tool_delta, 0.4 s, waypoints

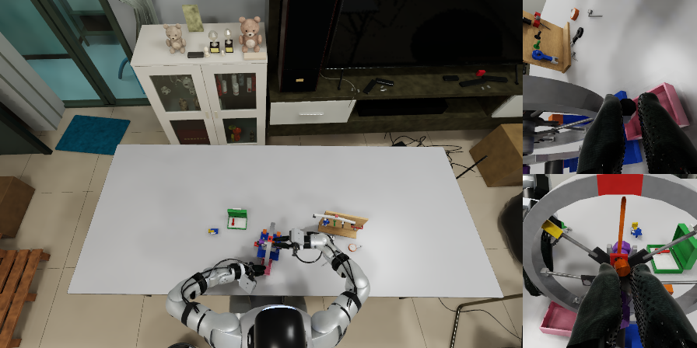R 61 1020 274, -97 24 6, 7 1 100, 10. L 9 1091 182, 88 45 14, -28 74 -61, 12. Camera 1169, 0 87 49, 100 0 0

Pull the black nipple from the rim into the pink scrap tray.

R500500500500500501490 L484510512500500500488
